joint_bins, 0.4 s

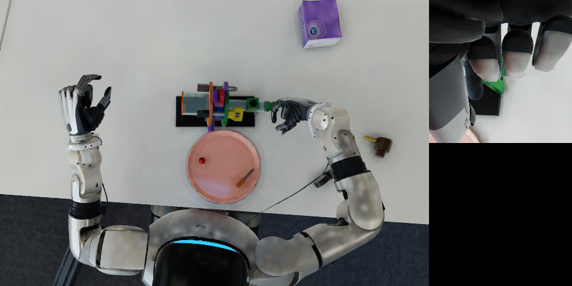R joints -53 -66 63 10 16 7 46, 291 -137 114, -59 37 -72, -81 -33 49, 17, tips -10 -83 123, -12 -112 122, -1 -82 78, 13 -84 74, 29 -88 66. L joints 15 35 18 -28 8 10 8, 302 239 241, 77 -64 -5, 52 57 64, 23, tips 21 72 133, 19 108 131, 20 80 83, 32 82 74, 44 86 63. Camera 132 -11 899, 12 2 -99, 13 -99 0

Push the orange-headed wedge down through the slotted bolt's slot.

182 103 118 114 132 74 65 62 128 128 128 128 128 128 128 128 128 128 128 128 128 128 128 118 133 146 134 108 143 115 78 128 128 128 128 128 128 128 128 128 128 128 128 128 128 128
